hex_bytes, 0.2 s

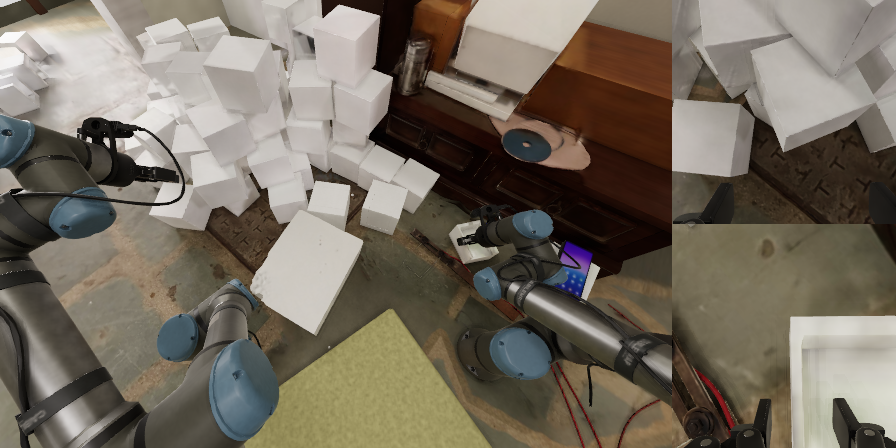R 464 847 375, -7 95 30, 98 0 21, 44. L -481 505 413, 2 87 49, 100 0 -5, 87. Camera 923, -2 88 47, 100 3 0

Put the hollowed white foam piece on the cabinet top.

7F97FF80D800800800F4480080080080080080000B
